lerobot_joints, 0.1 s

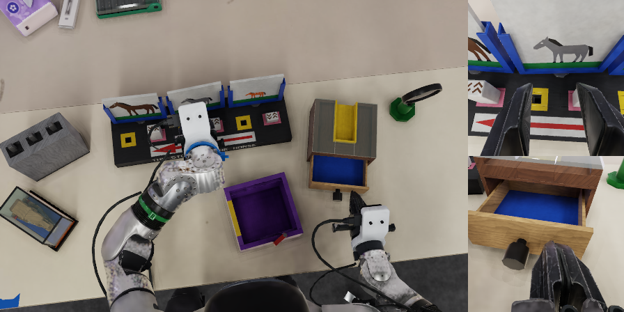R joints 27 -67 23 -22 48 -23 -28, 227 -242 37, 94 -1 -34, -1 -100 0, 0. L joints -56 24 -34 0 -90 39 80, 392 58 102, 78 10 -62, 11 -99 -2, 35. Camera 70 17 958, 28 -3 -96, -11 -99 0
{"right_j1.pos": 27.4, "right_j2.pos": -66.7, "right_j3.pos": 23.5, "right_j4.pos": -22.1, "right_j5.pos": 48.3, "right_j6.pos": -23.3, "right_j7.pos": -28.3, "right_grip.pos": 0, "left_j1.pos": -56.0, "left_j2.pos": 23.6, "left_j3.pos": -34.4, "left_j4.pos": -0.2, "left_j5.pos": -89.8, "left_j6.pos": 39.2, "left_j7.pos": 79.5, "left_grip.pos": 43}

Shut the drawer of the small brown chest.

{"right_j1.pos": 21.4, "right_j2.pos": -67.0, "right_j3.pos": 22.9, "right_j4.pos": -19.4, "right_j5.pos": 52.4, "right_j6.pos": -19.8, "right_j7.pos": -26.5, "right_grip.pos": 0, "left_j1.pos": -51.6, "left_j2.pos": 30.7, "left_j3.pos": -30.6, "left_j4.pos": -8.1, "left_j5.pos": -92.2, "left_j6.pos": 39.6, "left_j7.pos": 81.0, "left_grip.pos": 38}
